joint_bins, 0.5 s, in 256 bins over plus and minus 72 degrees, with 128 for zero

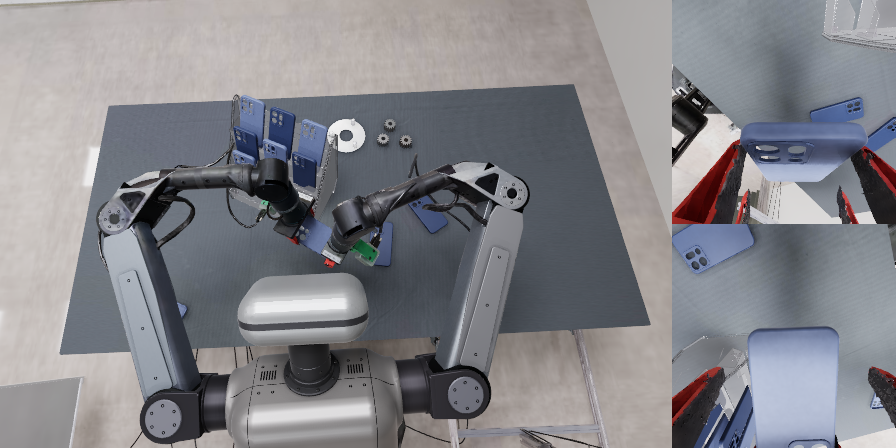R joints 59 157 -47 10 -79 -127, 312 -60 279, 5 13 -99, -84 54 3, 98. L joints -55 163 -71 -18 79 -149, 361 19 293, -10 -17 -98, 84 -54 1, 71. Camera 79 -44 1141, 32 -2 -95, -8 -100 -1

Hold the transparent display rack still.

126 109 114 141 142 164 194 127 125 138 145 127 145 150
